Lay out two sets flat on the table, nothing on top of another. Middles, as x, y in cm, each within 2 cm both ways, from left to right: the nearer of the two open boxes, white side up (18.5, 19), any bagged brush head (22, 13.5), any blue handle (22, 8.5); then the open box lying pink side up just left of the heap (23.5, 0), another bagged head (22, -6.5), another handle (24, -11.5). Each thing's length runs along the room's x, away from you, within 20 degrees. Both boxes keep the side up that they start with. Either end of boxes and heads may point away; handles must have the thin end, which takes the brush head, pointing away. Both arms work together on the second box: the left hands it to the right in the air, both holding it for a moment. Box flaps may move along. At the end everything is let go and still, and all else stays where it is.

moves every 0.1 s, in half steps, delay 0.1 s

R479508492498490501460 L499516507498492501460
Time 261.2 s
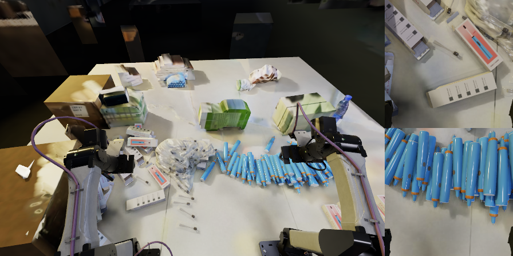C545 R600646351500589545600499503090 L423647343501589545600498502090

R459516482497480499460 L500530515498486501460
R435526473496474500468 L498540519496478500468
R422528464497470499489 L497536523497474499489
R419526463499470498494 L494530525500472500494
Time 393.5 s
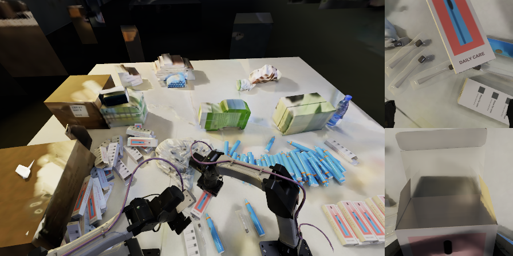C545 R516697334499600494585498447049 L486677307541586531557502418086

R535498486503460503500 L501468445490528516500
R536500483504456505500 L495472447490526518500
R546504470503450503500 L496476458491520515500
R547504463503446503500 L496482473493512510500
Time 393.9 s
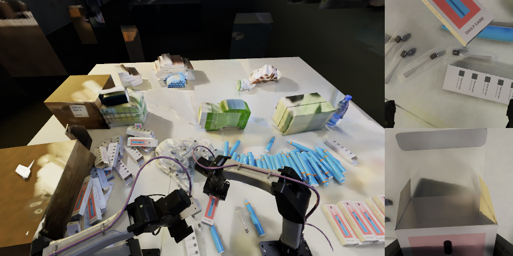C545 R523698329500600493594497465049 L489673299538590521544502410086

R543504465504444505500 L489494485496504506500
R541508466504442505500 L490494492
R537518465504440505500 L493492494
R533528467504440505500 L494492496
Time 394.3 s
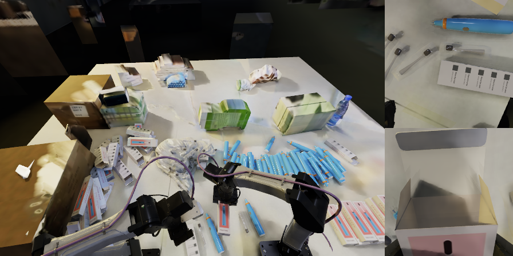C545 R531699322501600493599498489049 L488672297536592518541502409086

R522542477504442505500 L496492495
R514548487506448504500 L496492495
R500536500506460504500 L496492495
R493532508507472506500 L494492496
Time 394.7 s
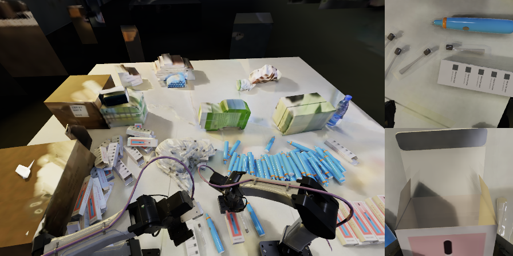C545 R537706316503600492599499514049 L488672297536592518541502409086

R488530512507484506500 L494492496
R493534510505490502500 L494492496
R497532508504494498500 L496492495
R497530508504494498500 L496492495
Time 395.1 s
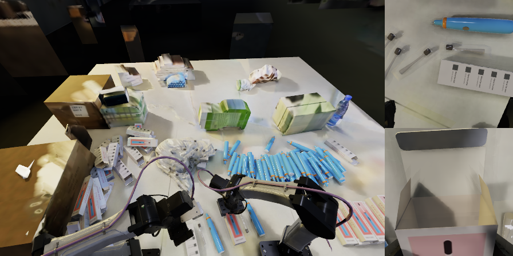C545 R536710316500600494598501521049 L488672297535592518541502409086

R499528507 L497490497
R500528504 L497490497
R500528504 L497490499
R500526504 L499490498
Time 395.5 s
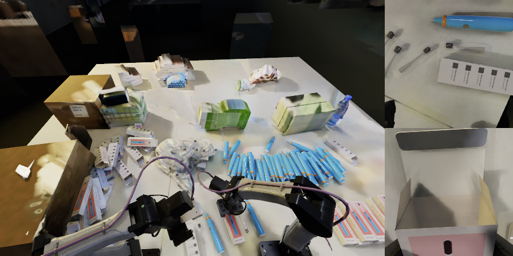C545 R536713316499600494598502522049 L488672297535592518541502409086

R500520504503496497525 L499490498
R500514504503496497525 L499490498
R502512504501498497516 L499490498
R503512503 L499490498
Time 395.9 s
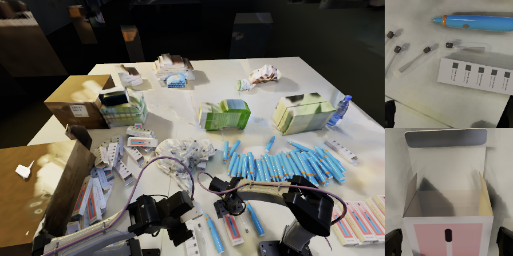C545 R535715317499600495598502522072 L488672297535592518541502409086

R503512503 L499490498
R503510503 L499490498
R503510503 L499490498
R503510503 L499490498
R505510502 L499490498
R503510503 L501490497
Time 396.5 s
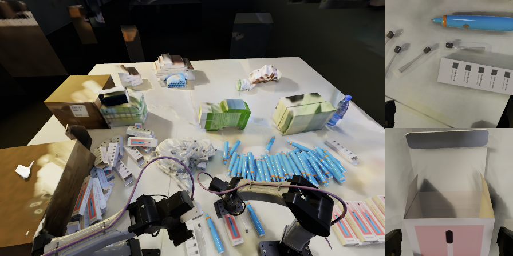C545 R535715317499600495598502522073 L488672297535592518541502409086

R503508503 L500490496
R503506503 L501490497
R502506504 L499492498
R502506504 L499492498
R503506503 L499492498
R503506503 L499492498
R503506503 L499492498
R503506503 L500492500
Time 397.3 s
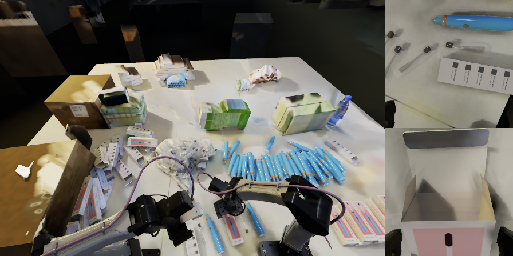C545 R535715317499600494598502522073 L488672297535592518541502409086

R503506503 L500494500
R503504503
R503504503
hold
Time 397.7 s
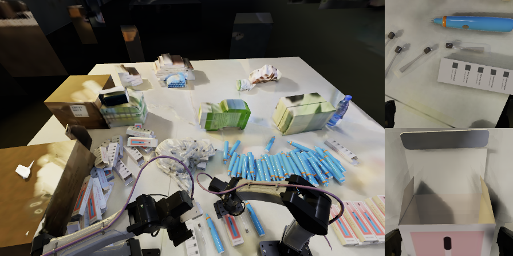C545 R536716317500600494597501523073 L488671297535592518541502409086

hold
R501478502
R501454502
R501424502
R497396503504500500500
R499382503510500502500
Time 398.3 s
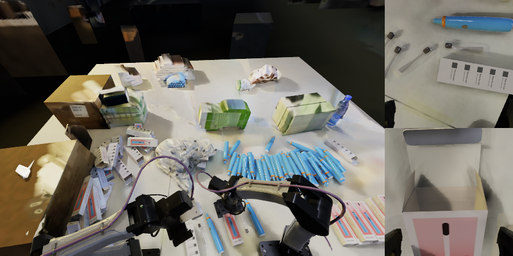C545 R536711317501600494597500523073 L488671297535592518541502409086

R505380497512500501500
R512386492511500499500
R514388491513502499500
R512398492513502499500
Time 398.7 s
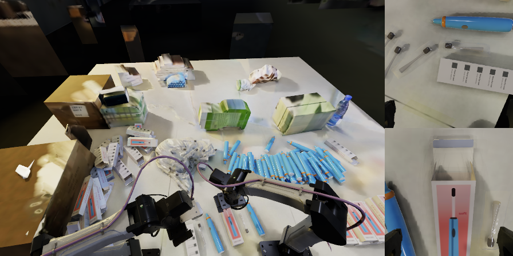C545 R534695318498600501597502524073 L488671297535592518541502409086

R512406492511502499500
R512436492508504498500
R513460494504504498500
R510478493
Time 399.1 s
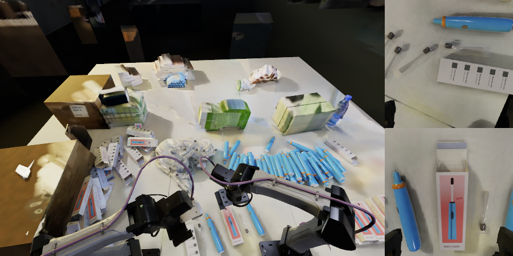C545 R534684318498600506597500525073 L488671297535592518541502409086

R505480496
R502480499
R500480500504502505500
R498480501504502505500
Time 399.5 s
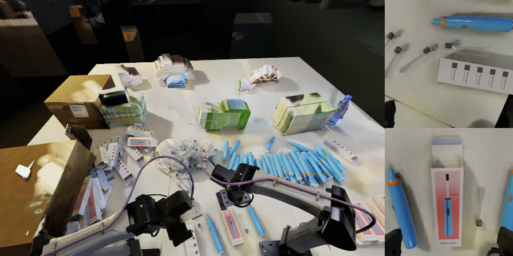C545 R536683317500600505597499525073 L488671297535592518541502409086

R498480501504502505500
R498480501504502505500
R498480501504502505500
R498480501504502505500
R497480499504502505500
R497484499
R497492499
hold
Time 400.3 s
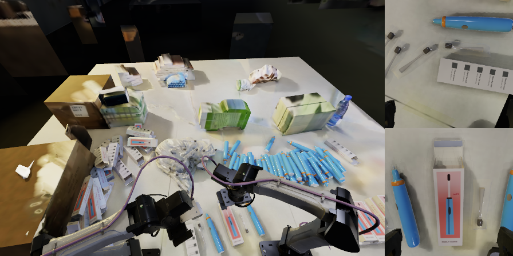C545 R536681317498600507597500524073 L488671297535592518541502409086

hold
hold
hold
hold
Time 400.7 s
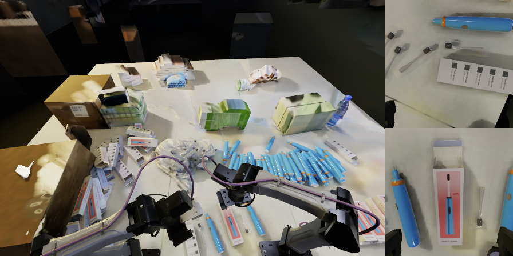C545 R536681317498600507597500524073 L488671297535592518541502409086

hold
hold
hold
hold
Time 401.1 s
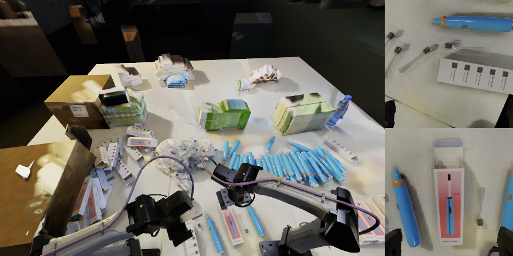C545 R535681317498600507597500524073 L488671297535592518541502409086

hold
hold
hold
hold
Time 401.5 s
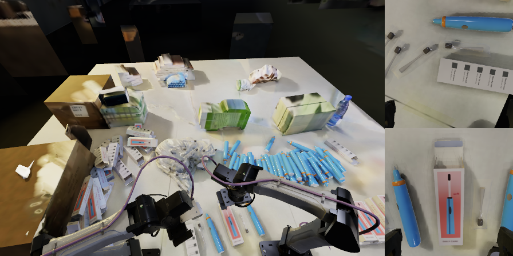C545 R535681317498600507597500524073 L488671297535592518541502409086

done
